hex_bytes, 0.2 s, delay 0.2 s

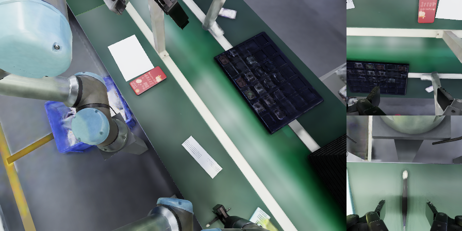R 185 723 -218, -12 99 -8, -54 0 84, 66. L 4 339 364, 42 87 24, -54 3 84, 88. Camera 765, 0 96 27, 100 0 0

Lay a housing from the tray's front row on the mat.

7D17F97DB8087FB8013ED800800800800800800000
